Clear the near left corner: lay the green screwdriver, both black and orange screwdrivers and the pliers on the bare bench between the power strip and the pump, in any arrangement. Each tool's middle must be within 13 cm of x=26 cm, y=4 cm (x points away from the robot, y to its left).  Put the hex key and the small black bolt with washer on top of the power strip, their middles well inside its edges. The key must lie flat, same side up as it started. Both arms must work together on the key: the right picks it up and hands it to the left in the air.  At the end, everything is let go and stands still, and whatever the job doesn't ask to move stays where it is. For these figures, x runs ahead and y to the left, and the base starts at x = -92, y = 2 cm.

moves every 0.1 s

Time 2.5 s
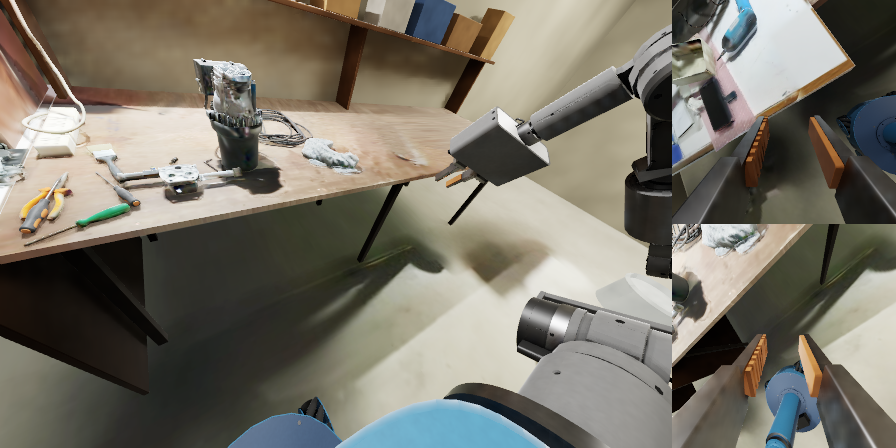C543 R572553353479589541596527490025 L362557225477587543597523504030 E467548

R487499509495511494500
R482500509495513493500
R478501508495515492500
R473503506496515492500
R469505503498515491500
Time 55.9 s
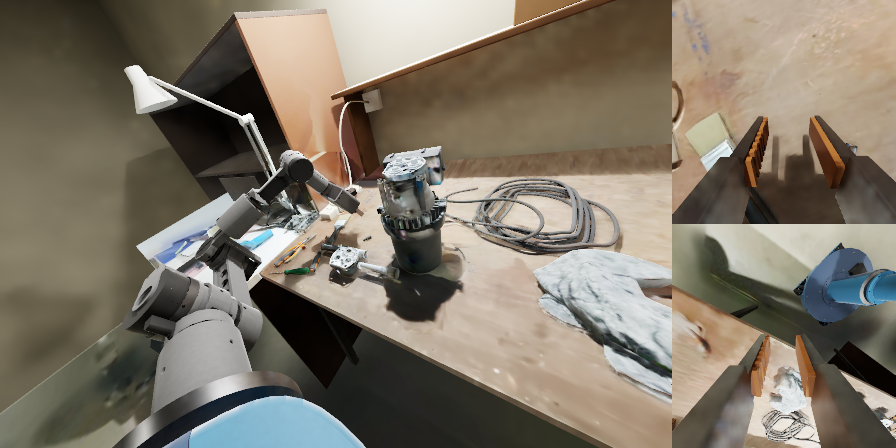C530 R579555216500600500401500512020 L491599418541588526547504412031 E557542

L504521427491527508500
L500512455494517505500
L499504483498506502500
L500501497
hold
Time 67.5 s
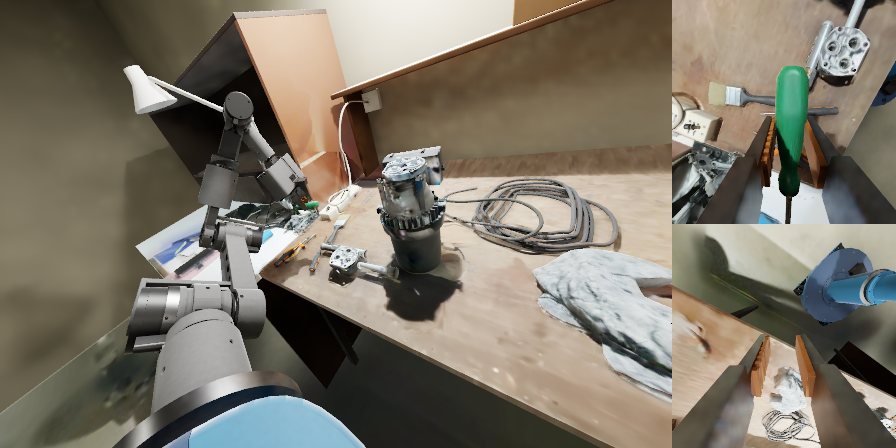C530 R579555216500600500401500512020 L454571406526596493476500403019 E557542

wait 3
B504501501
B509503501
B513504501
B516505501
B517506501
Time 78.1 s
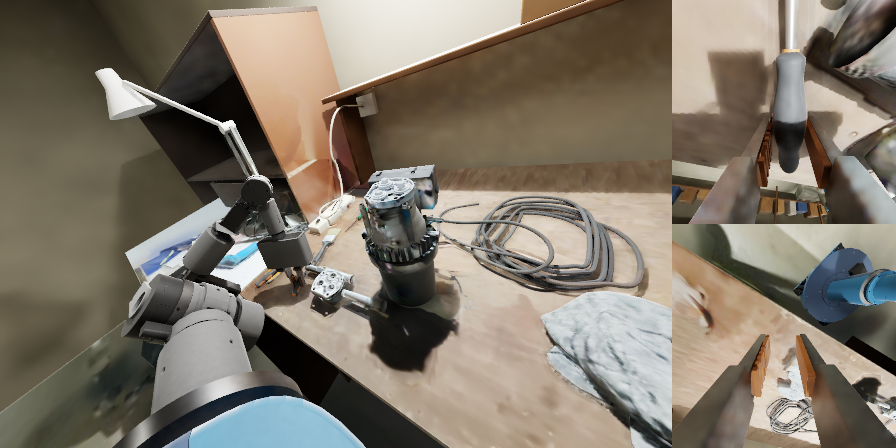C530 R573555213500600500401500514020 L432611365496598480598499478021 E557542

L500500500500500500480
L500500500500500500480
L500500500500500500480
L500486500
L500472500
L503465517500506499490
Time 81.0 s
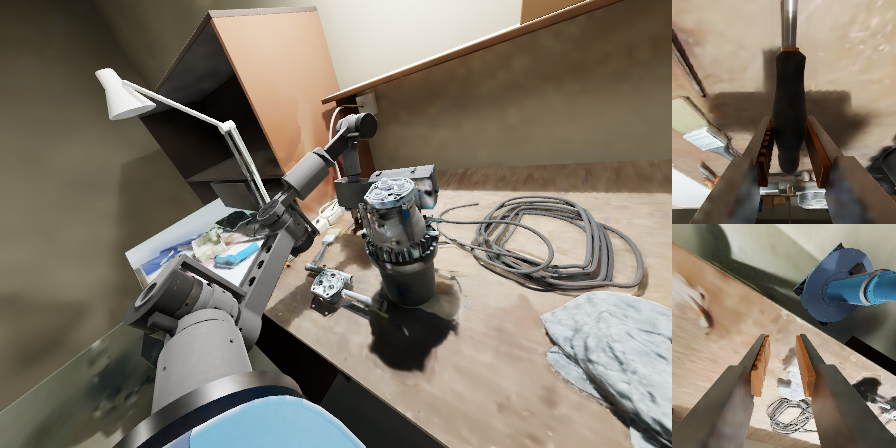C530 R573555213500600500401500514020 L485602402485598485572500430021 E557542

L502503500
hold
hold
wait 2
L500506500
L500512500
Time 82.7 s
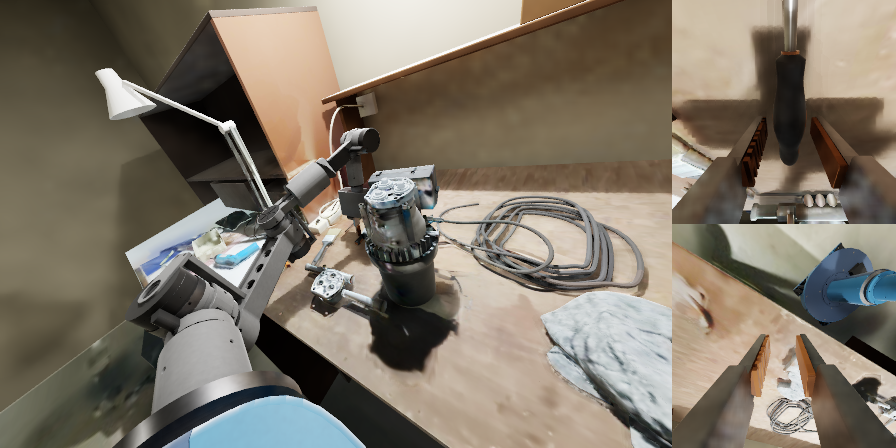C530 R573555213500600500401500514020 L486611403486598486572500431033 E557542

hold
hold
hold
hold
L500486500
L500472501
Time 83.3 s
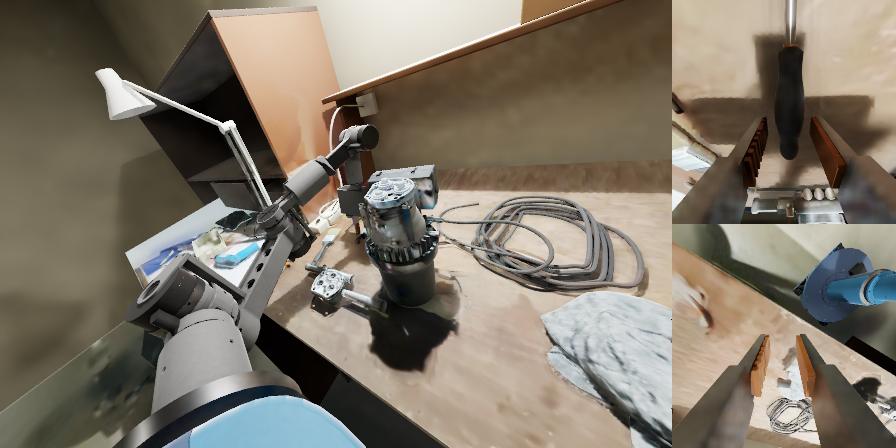C530 R573555213500600500401500514020 L486609402486598485572500431032 E557542

L485465496501502499506
L468462491502504499506
L460462491502505500500
L461462491503505500500
L478478495
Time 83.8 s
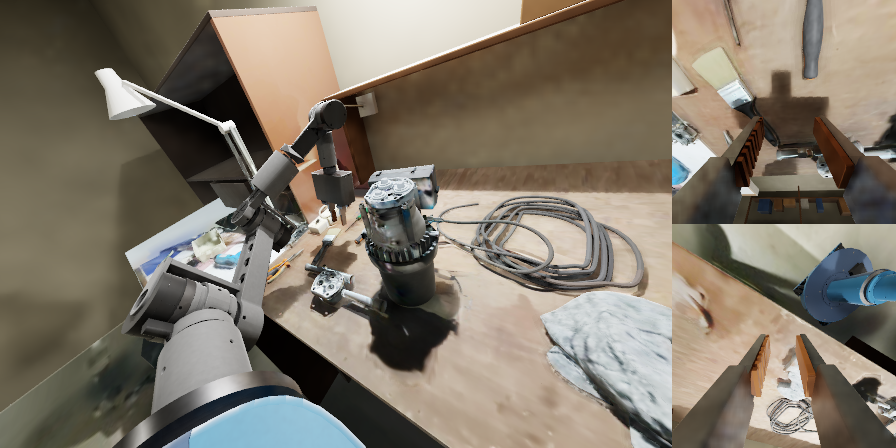C530 R573555213500600500401500514020 L470588399485598490567503426037 E557542

L494495499
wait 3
L497499501
L487498504
L474497506
L462497507
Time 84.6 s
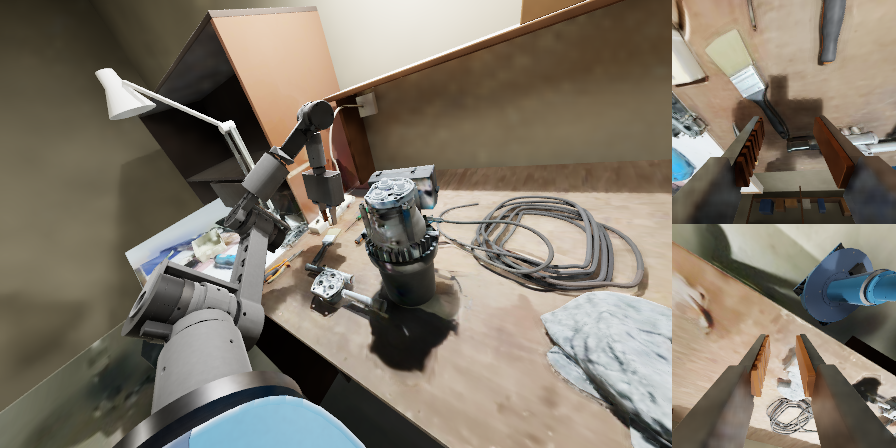C530 R573555213500600500401500514020 L462587400485598490566503425037 E557542

L451498507501500500500
L443500505
L437502500501500500500
L435506495
L435510489
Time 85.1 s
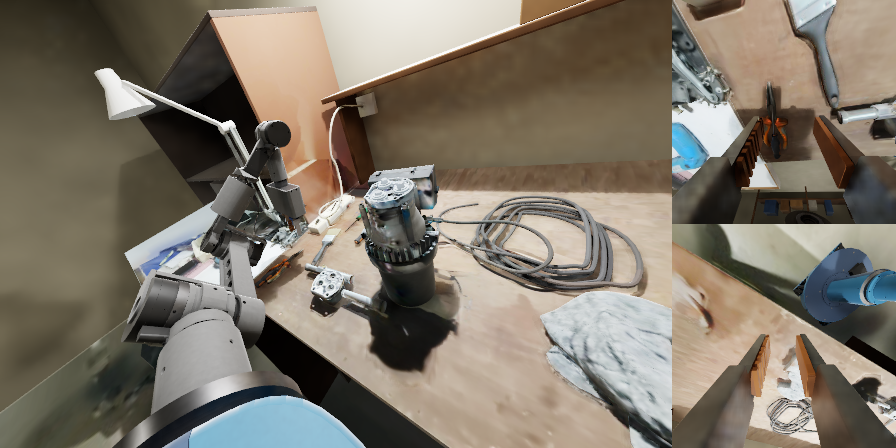C530 R573555213500600500401500514020 L431588400485599492566504425037 E557542

L437514483
L442517478
L448519474499499499500
L456520471
L464520471498500499500
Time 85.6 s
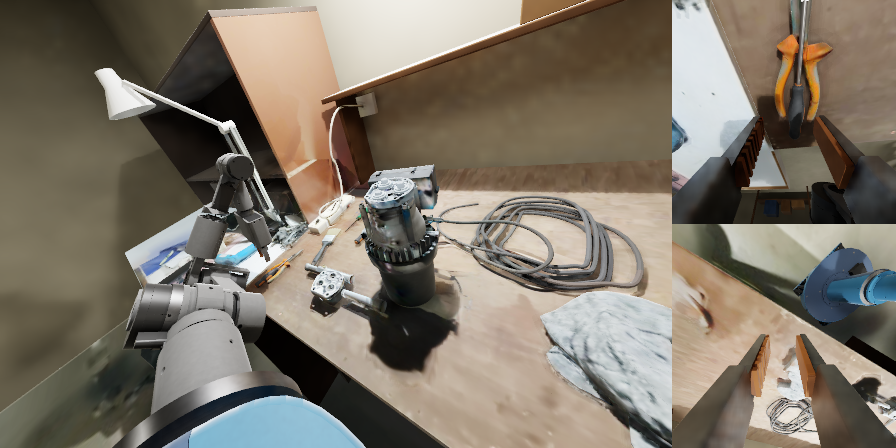C530 R573555213500600500401500514020 L403597388486599491566503425037 E557542

L472518473
L479516476498499499500
L486512481
L492507489
L497503496
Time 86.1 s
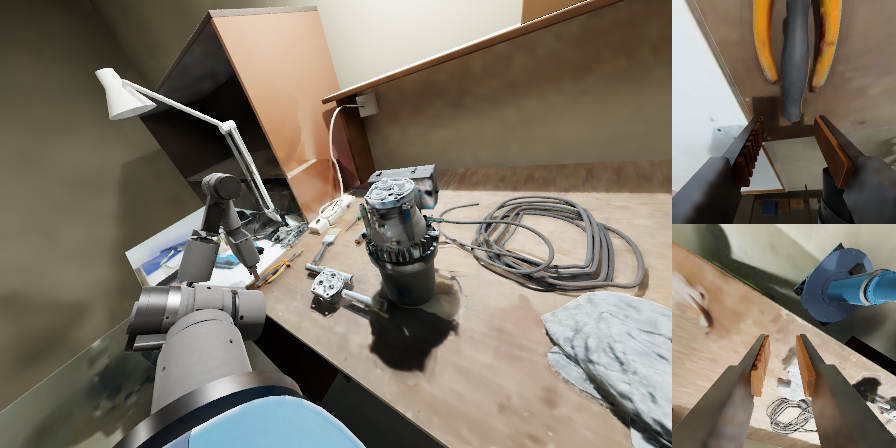C530 R573555213500600500401500514020 L395603378487598489566500425037 E557542

hold
hold
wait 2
L501504497498499501500
L501508494497498502500
L500512496
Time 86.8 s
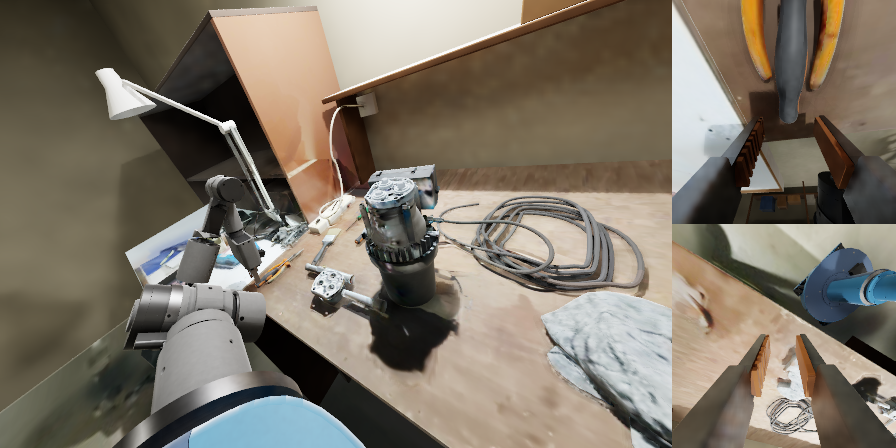C530 R573555213500600500401500514020 L395605377486598486567500426037 E557542

L500514499
L500509500
L500507499
L500508499
L500506500
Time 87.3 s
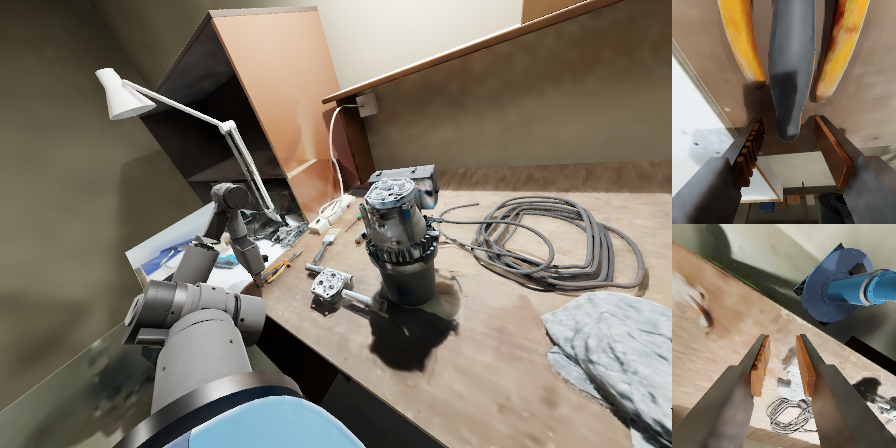C530 R573555213500600500401500514020 L395610377485598486567500426037 E557542

L500504500
L500502500500500500463
L500501500500500500463
L500500500500500500482
L500500500500500500483
L500500500500500500483
L500486500
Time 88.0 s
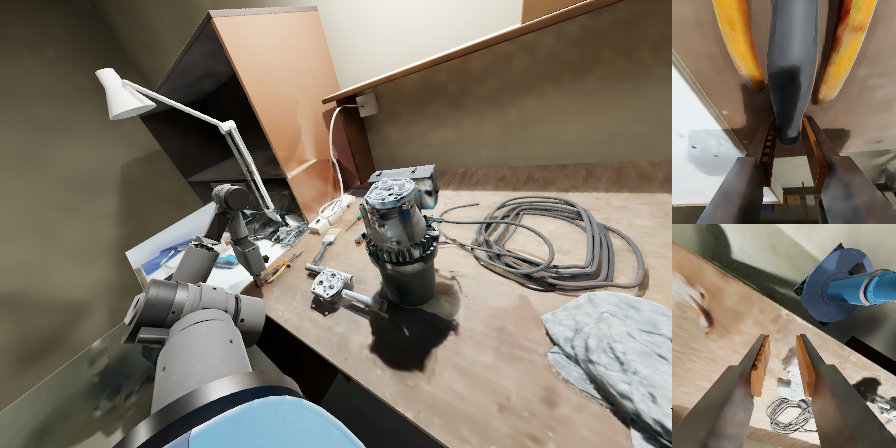C530 R573555213500600500401500514020 L395610376485598486567500426019 E557542

L500472500
L507465516
L513462532501499500490
L516460536
L516460536501499501490
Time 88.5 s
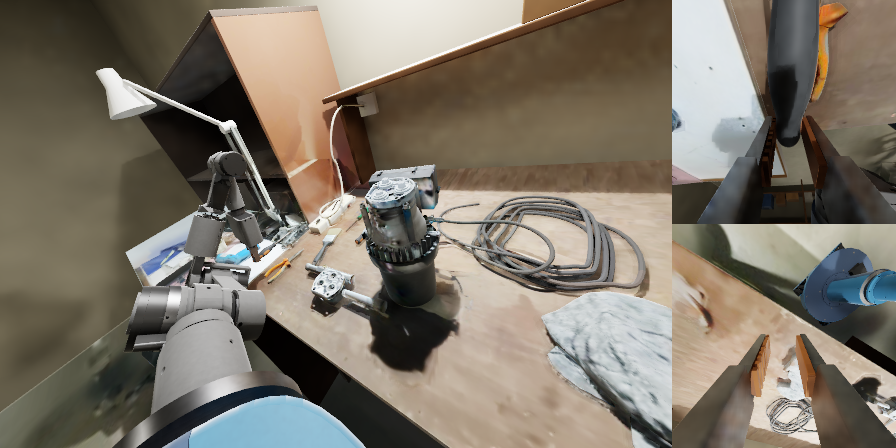C530 R573555213500600500401500514020 L399593387486598486568500427019 E557542

L516460536
L516460536501499501490
L517461536
L517461536501498500490
L510477521
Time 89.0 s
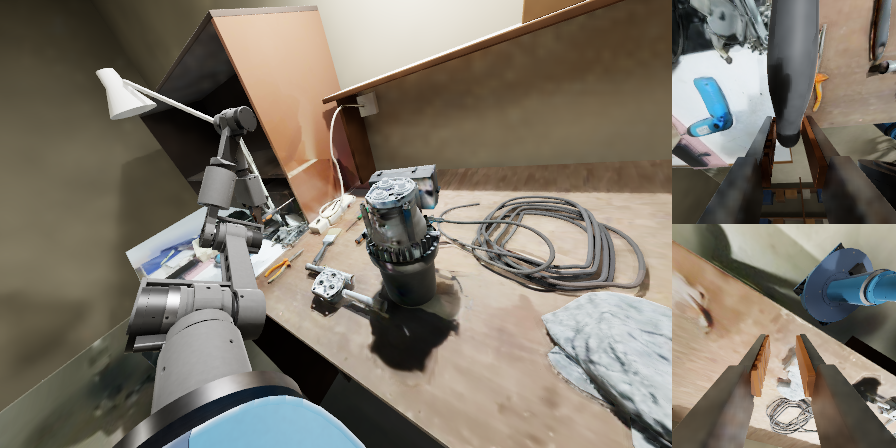C530 R573555213500600500401500514020 L408572407485598487570501429019 E557542

L504493505
hold
hold
hold
L508501504500500501490
L529505512502501502490
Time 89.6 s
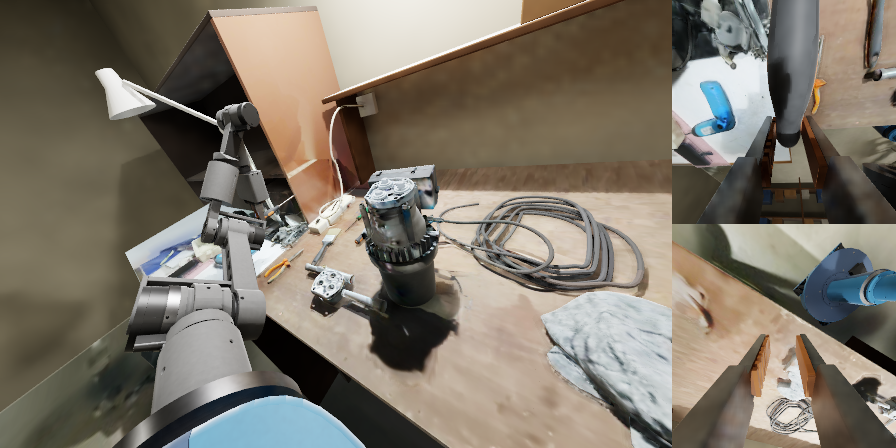C530 R573555213500600500401500514020 L411571408484598488571502429019 E557542

L558513519504501502490
L584525519503501501490
L601539511
L605552497498501499490
L597558484496500498490
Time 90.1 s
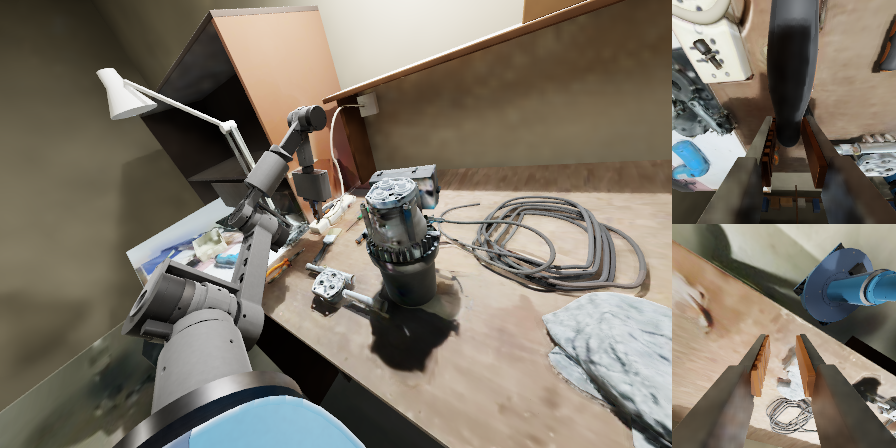C530 R573555213500600500401500514020 L458590413485598489571504430019 E557542

L577552478495499499490
L546535483496499499490
L517514492
L502503498
hold
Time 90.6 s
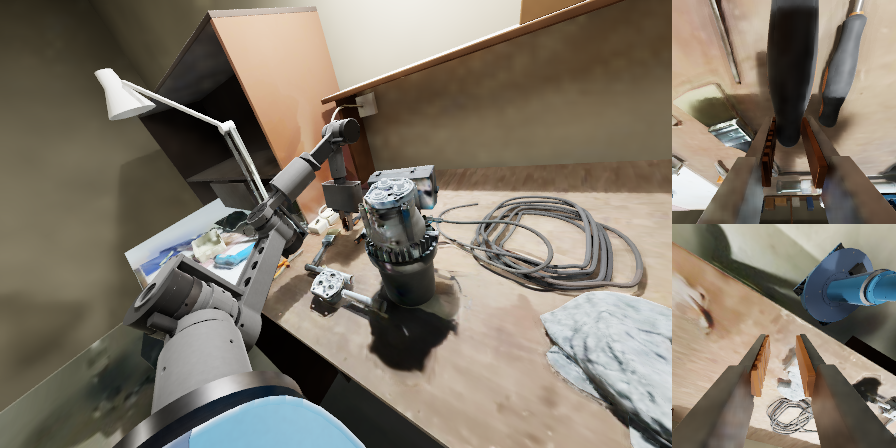C530 R573555213500600500401500514020 L475602407486598485572500430018 E557542

hold
hold
L500506500
L500512500
L499514500
L499514500
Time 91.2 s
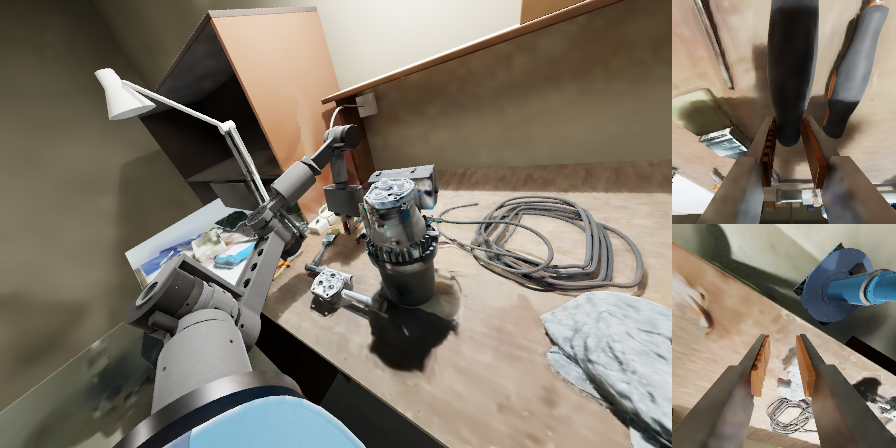C530 R573555213500600500401500514020 L475607407486598485572500430018 E557542

L499509500
L499506500
L500507500
L500507500
L499505500
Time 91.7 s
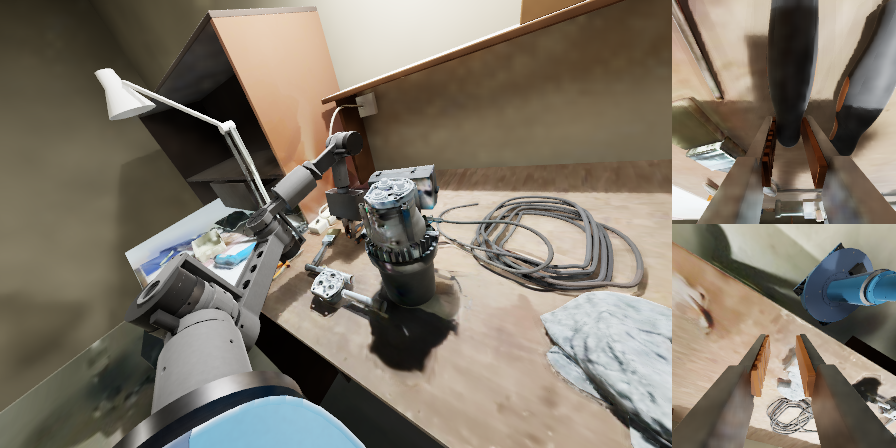C530 R573555213500600500401500514020 L475610407486598485572500430018 E557542

L499502500500500500514
L499501500500500500511
L500500500500500500507
L500500500
hold
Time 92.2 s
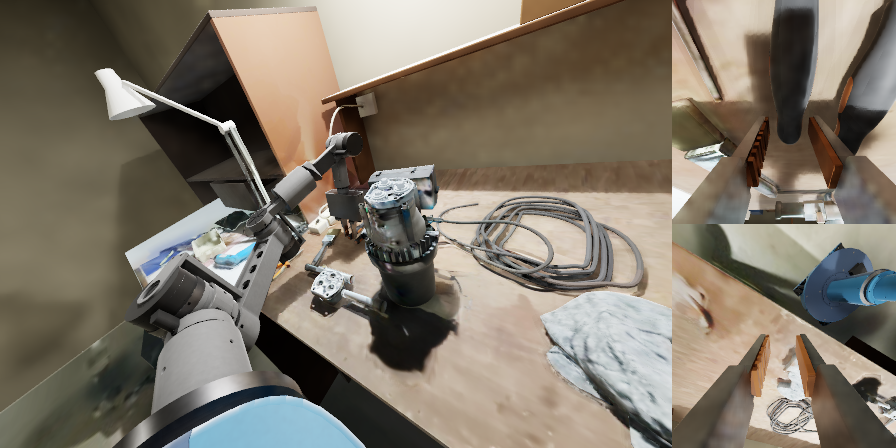C530 R573555213500600500401500514020 L475611407486598485572500430029 E557542

hold
L499486500
L499472500
L484465496501503499539
L468462493503507498539
L477478496502504499514
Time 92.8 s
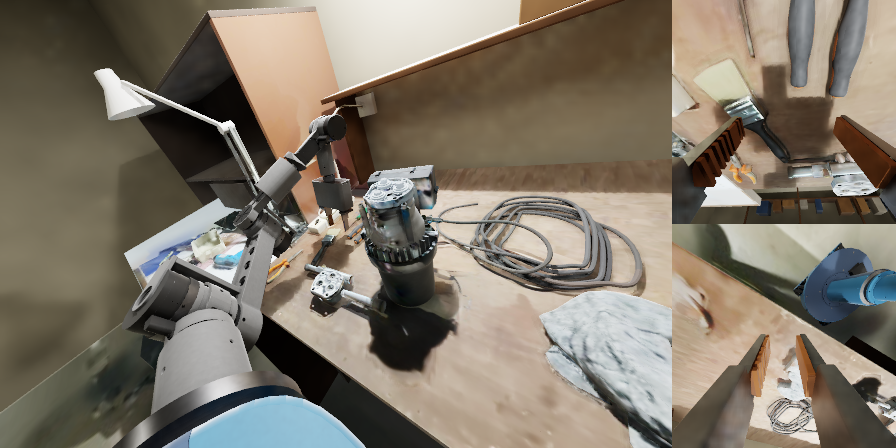C530 R573555213500600500401500513020 L467596405487598488568500427068 E557542

L493495499
hold
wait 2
L497500501
L488500502
L475499503
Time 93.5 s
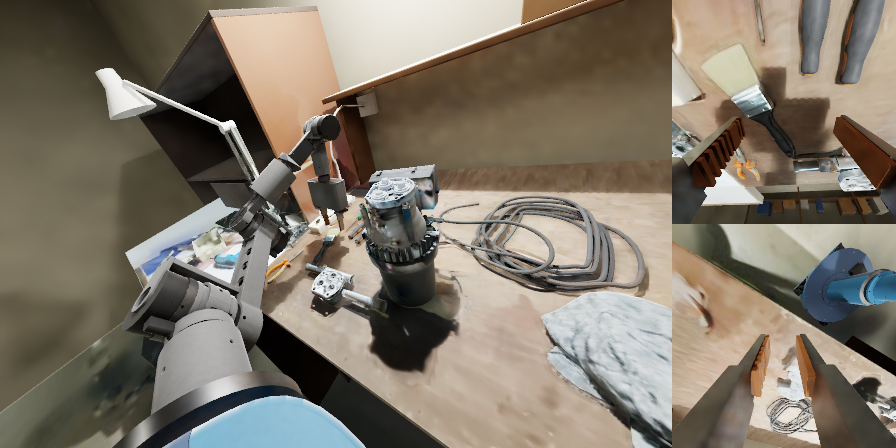C530 R573555213500600500401500514020 L465596405487598488567500426068 E557542

L463499503
L454501502500501500500
L448502499
L445504494
L444507489501500499500
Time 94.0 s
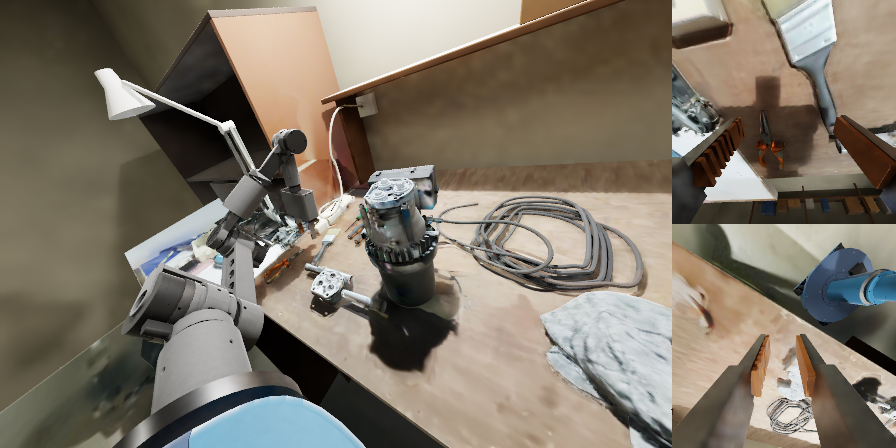C530 R573555213500600500401500514020 L438597405486598489566501425068 E557542

L446509485
L449511482
L455512480
L463512479499500500500
L471510481
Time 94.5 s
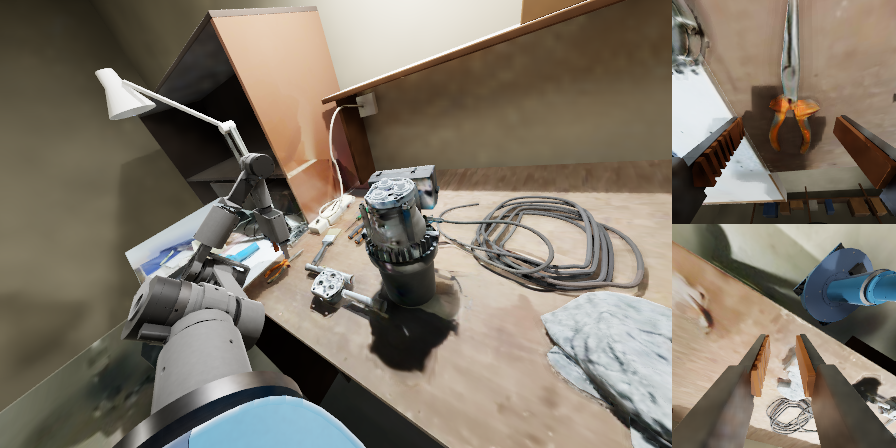C530 R573555213500600500401500514020 L414602395487598489566500425068 E557542

L479508485
L488505491
L495502496
hold
hold
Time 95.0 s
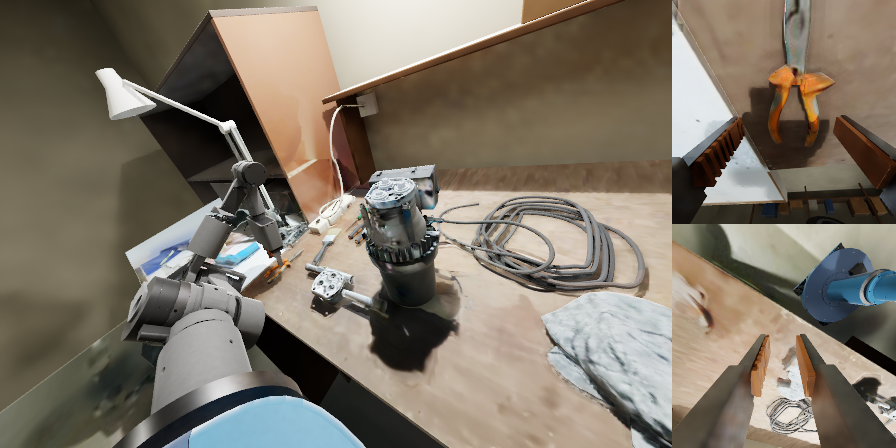C530 R573555213500600500401500514020 L410604392487598489566500425068 E557542

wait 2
L502505497
L504509494
L503512496
L501514499
L500509500
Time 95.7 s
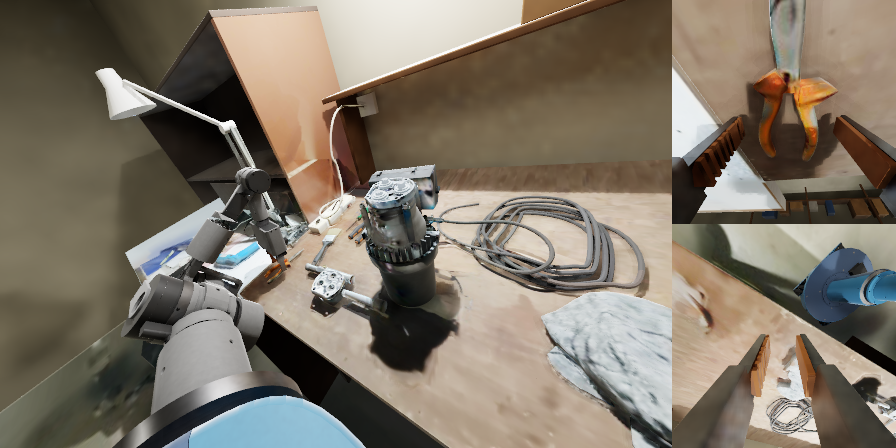C530 R573555213500600500401500514020 L411608391487599489566500425068 E557542

L500507500
L500508500
L499506500
L499504500
L500502499500500500460
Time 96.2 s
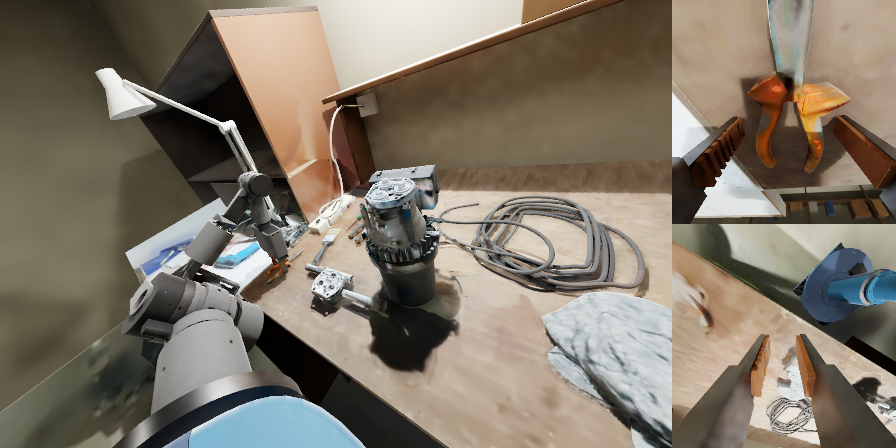C530 R573555213500600500401500514020 L411611391487598489566500425068 E557542

L500501499500500500460
L500501500500500500460
L500500500500500500460
L500500500500500500460
L500487500
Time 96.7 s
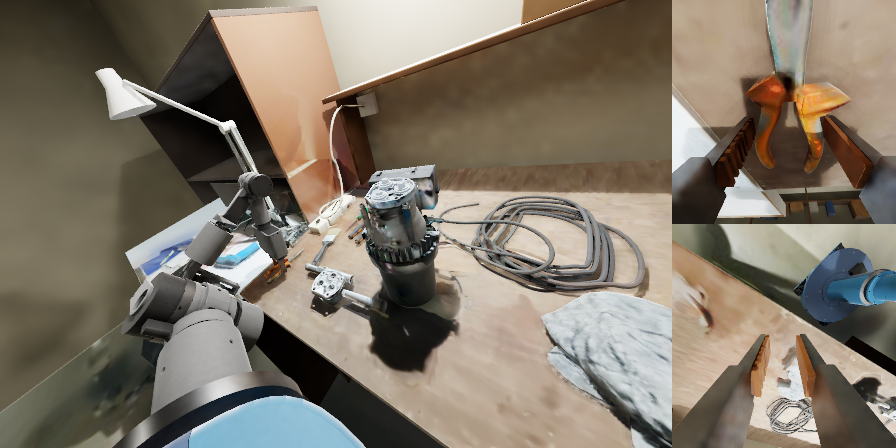C530 R573555213500600500401500514020 L411611390487598489566500425051 E557542

L500472500
L512464513
L522462526500499499490
L527461530501498500490
L527461530
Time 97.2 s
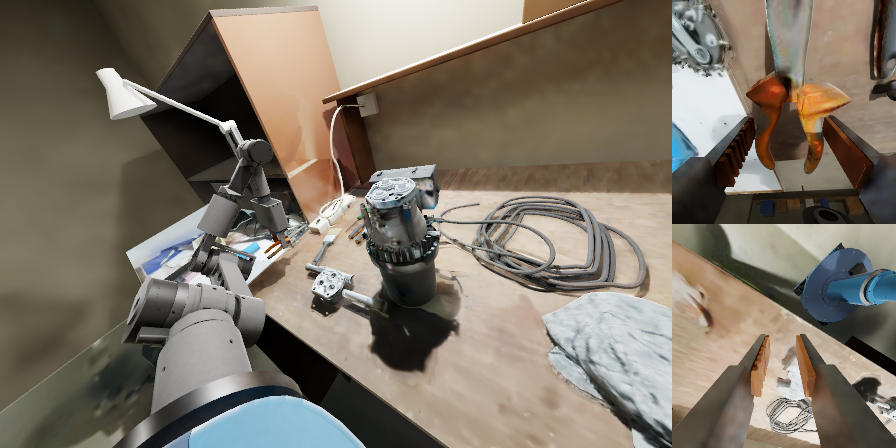C530 R573555213500600500401500514020 L419592400487599489568500426051 E557542

L527461530501499500490
L527460530500498500490
L527460529500498500490
L527461529501498501490
L516477516
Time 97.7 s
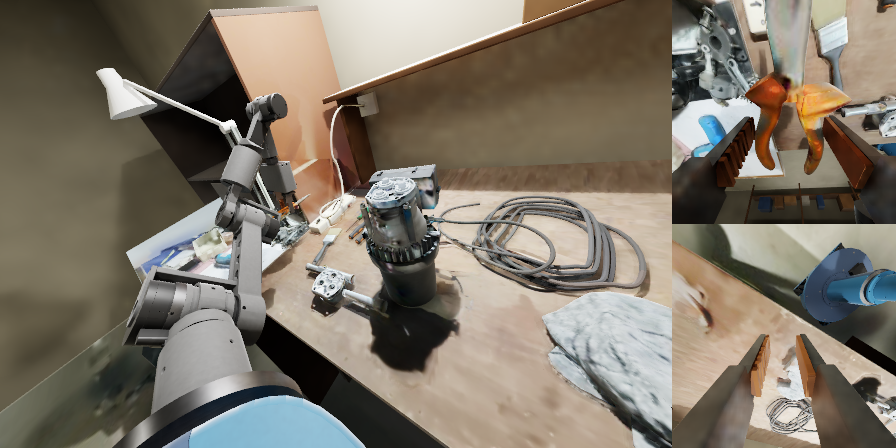C530 R573555213500600500401500514020 L432572415487599489569501428051 E557542

L506493503
hold
hold
hold
L507502501
